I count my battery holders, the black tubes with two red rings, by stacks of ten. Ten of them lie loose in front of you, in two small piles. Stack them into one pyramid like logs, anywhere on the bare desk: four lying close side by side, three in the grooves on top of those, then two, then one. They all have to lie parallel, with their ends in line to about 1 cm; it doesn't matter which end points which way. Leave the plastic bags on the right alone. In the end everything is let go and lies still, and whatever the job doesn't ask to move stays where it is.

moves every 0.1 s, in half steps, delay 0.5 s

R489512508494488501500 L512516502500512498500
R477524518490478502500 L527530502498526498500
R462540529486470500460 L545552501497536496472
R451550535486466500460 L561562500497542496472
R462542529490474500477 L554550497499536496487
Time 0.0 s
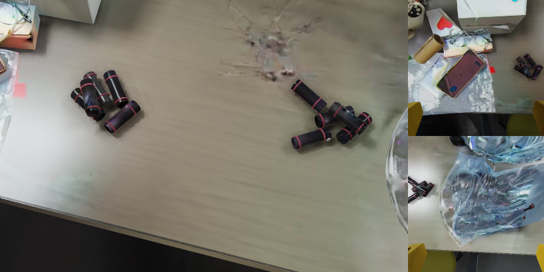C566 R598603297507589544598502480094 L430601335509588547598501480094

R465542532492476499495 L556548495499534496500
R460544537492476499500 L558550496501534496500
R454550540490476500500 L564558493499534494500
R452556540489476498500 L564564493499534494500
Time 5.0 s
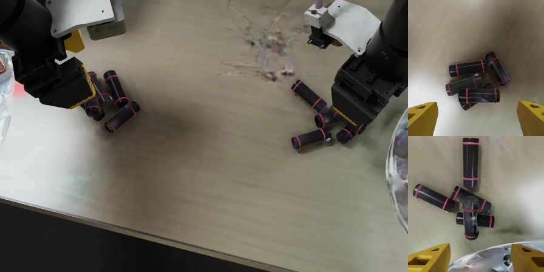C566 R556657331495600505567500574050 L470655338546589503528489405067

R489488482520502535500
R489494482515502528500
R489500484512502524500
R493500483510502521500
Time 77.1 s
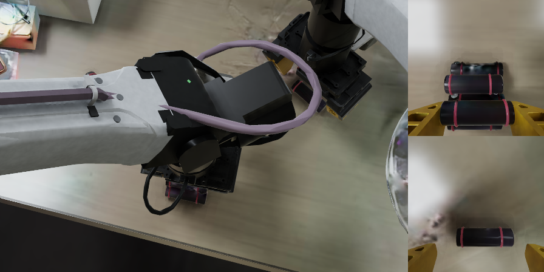C566 R543669341504600503571500430075 L504665312504597525598500481050

R508522488 L499498506500502500490
R508520488 L499498506
R508518488 L501498506500500500504
R509518490 L501498504
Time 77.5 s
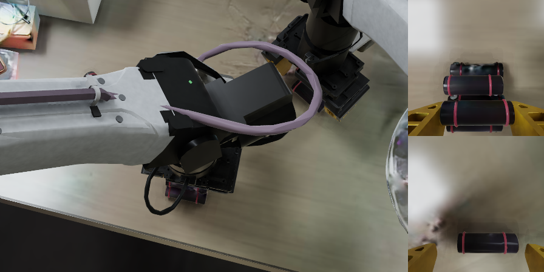C566 R543670341504600504571500430075 L504666312504597525598501481050

R507514491 L502496502500500498490
R505510495 L502496502
R502506498 L502496502500500498504
L504496501
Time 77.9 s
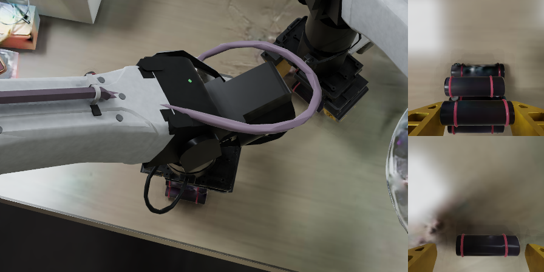C566 R543671341504600503571500430075 L503666312504597525598501481050

L504496499500500498490
L504496499
L504496499500500498504
L504496499
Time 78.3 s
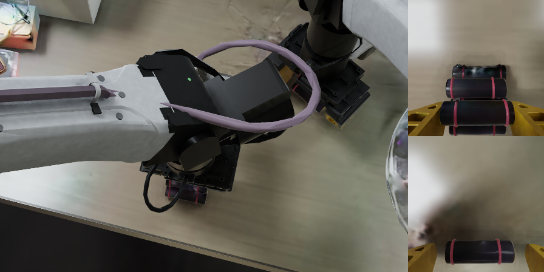C566 R544673340504600501572498430075 L503666313503597525598502480050

L505496503500500498490
L505494505
L505494505500500498504
L505496503
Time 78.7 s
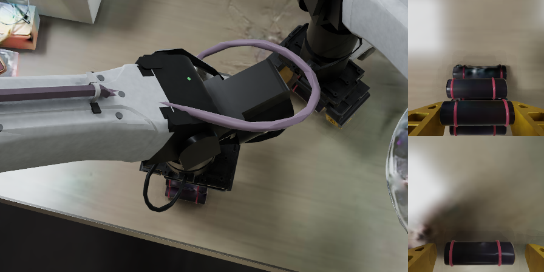C566 R544673340504600501572498430075 L503666313504597525598501480050

L502498502500500500490
hold
L502498502500500500504
hold
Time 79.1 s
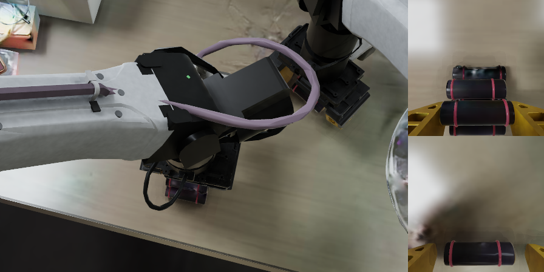C566 R544674340504600501572498430075 L503666313504597525598501481050

L500502500500500502490
hold
L498502498500500502504
hold
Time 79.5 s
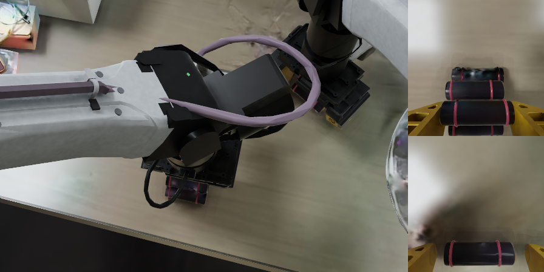C566 R544674340504600501572498430075 L504665314505597525598500481050

L500500500500500500490
hold
R500498500500500500468 L500500500500500500535
R500498500500500500468 L500500500500500500535
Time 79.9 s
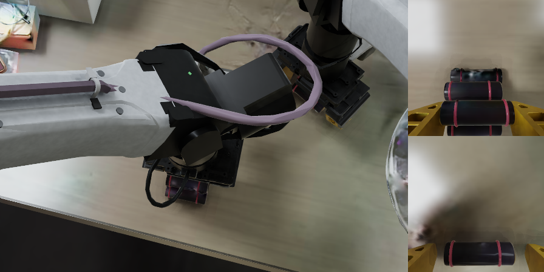C566 R544674340504600501572498430075 L504665314505597525598500481050

R500498500500500500485 L500500500500500500520
R500498500500500500493
R500498500500500500493
R500498500500500500493
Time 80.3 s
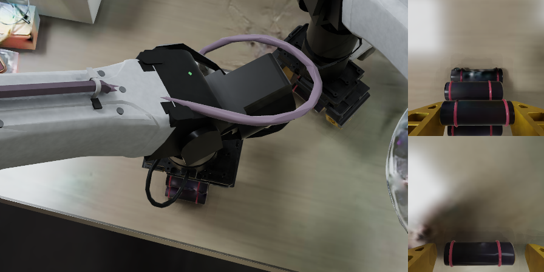C566 R544674340504600501572498430058 L504665314504597525598500481064

R499494504 L502496502
R497490509 L507490505
R496474513 L509476507500508500500
R496462511 L511468506502516500500
R498444511 L509450505502532500500
R498432511 L507434505500542498500
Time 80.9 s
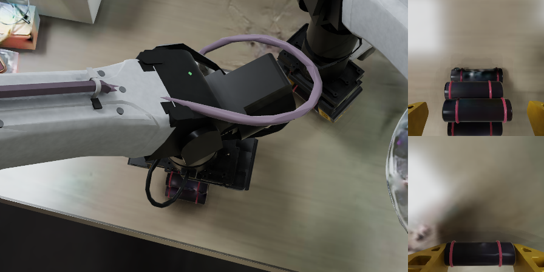C566 R544674340504600501572498430051 L504665314504597525598501481084

R490436502506494499490 L484444523501544496500
R483446497508486497490 L462458539503542491500
R476456480507484495490 L441474548503536491490
R469450475510482496490 L428492543499532496490
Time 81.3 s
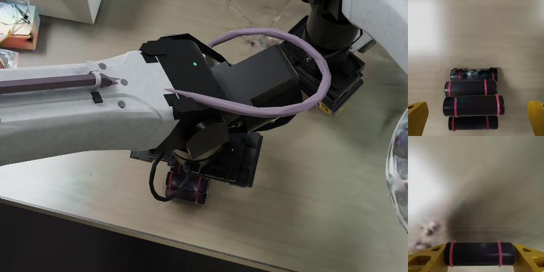C566 R543670341504600501572497430051 L505662314504597524597502476084

R465444471512482496490 L427504537498532500495
R476446476512486496490 L449502521498526498500
R473448470513486496490 L451500520499528496500
R467452461511486494490 L446498527499528496500
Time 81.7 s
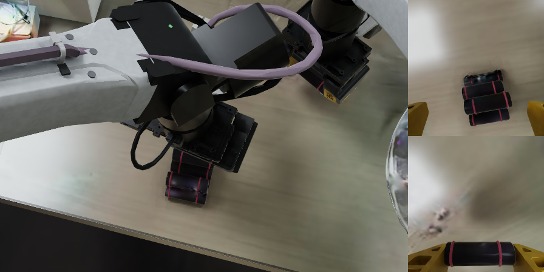C566 R543664341504600500573497432050 L501655320508597524592502460082

R456452455513484494490 L433498536499528496500
R466454467513488496490 L453498522501522496500
R463456464513490496490 L464498514501526496500
R456458455513490496490 L467498512501526494500
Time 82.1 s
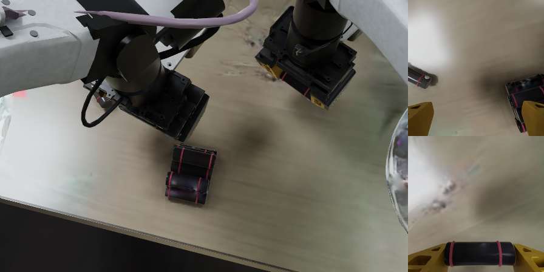C566 R537661337505600501578497438050 L490656328510597522586502450075

R448458444513490496490 L457500519501526494500
R459458458514492498490 L469498509501522496500
R459460460514494500490 L482498501501524496500
R458464456514494498490 L489498498499524494500
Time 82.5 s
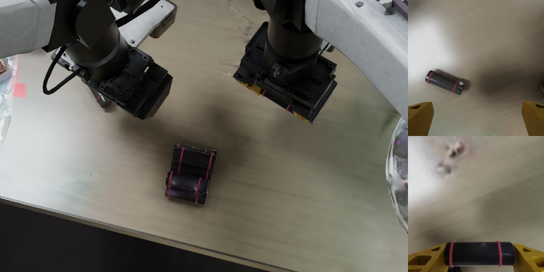C566 R530659330507600503583496445050 L480657335511597520582503442075

R450466445514492498490 L486498500499524494500
R456466455514494498490 L490498500499518494500
R456466457514494500490 L495506497499520496500
R456468453516492499490 L499512494499522496500
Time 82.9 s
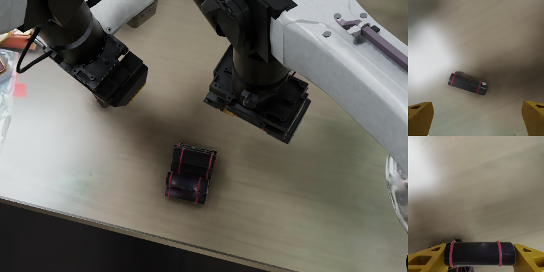C566 R522657323508600505587496451050 L474657339513597519577503436075

R455468451516492497490 L497518494499524496500
R451470447516488497490 L499526492497526496500
R460472456516488499490 L500532486495528497500
R477474469516492499490 L501534484493524497500
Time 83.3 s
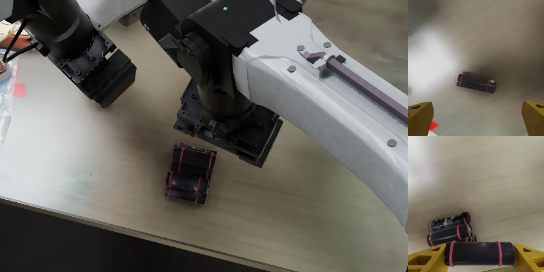C566 R513657314508599507590496456050 L472657341515597518570502429075

R489482486516490499490 L501536484493522497500
R495490497516486499490 L501538484493522497500
R502494502516484499490 L499532484493516497500
R507494503516482499490 L499524484493510497500
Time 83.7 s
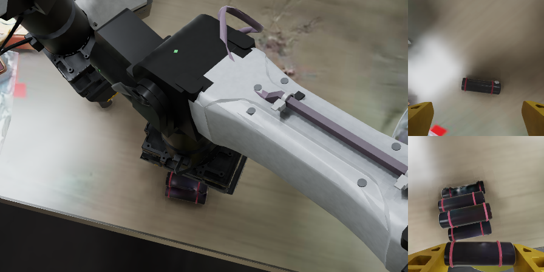C566 R505657307509599511593495463050 L472657342518597519563503423075

R507486503514482498490 L500518486495506497500
R507482503514484498490 L502516486495504497500
R505482507514486500490 L499516484495502497500
R507484507512488500490 L499516484493502497500
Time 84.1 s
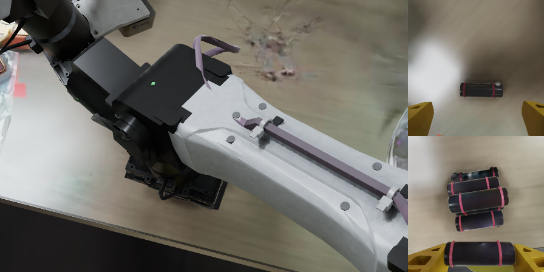C566 R501660305509598515595497468050 L472661342519597516554503416075

R507482507512488500490 L500510488
R507476505510490500490 L501504494
R507472503510494500490 L501504496
R506470501510496500490 L499502496
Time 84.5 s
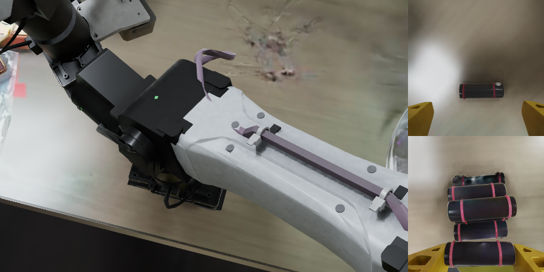C566 R502663306508598518596497474050 L472662342520597515553503415075

R504470501510498500490
R504470501510498500490
R505468503511498502490
R505472503509498503490
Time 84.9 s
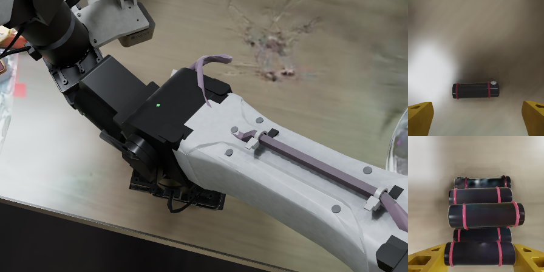C566 R502665306508598519598497479050 L472663340521597513552500414075

R502484502
hold
R502506498
hold
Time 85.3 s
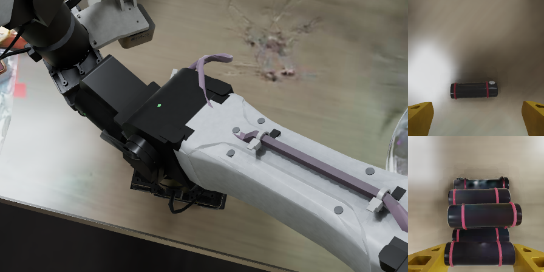C566 R502664306508598521598497479050 L472663340521597513552500414075

hold
hold
R498508500 L496510503500496500500
R498514502 L495518505500494500500
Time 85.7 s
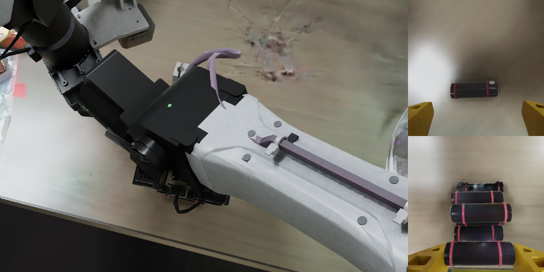C566 R503661307506597524598499479050 L472663340521597513552500414075

R500520502 L494526503500494500500
R500522502 L496528499
R502522502 L497530496
R503522504 L500528498
R504522501 L500520500
R504522501495500495490 L500518500
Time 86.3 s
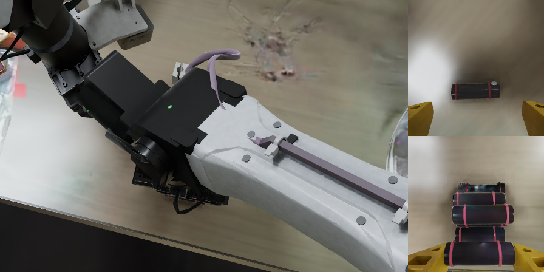C566 R502661307506597525598500480050 L471665341521597514552500415075

R504522501495500495490 L500516502
R505522503495500495490 L500516502
R505522503495500495490 L500518502
R505522505 L501518504
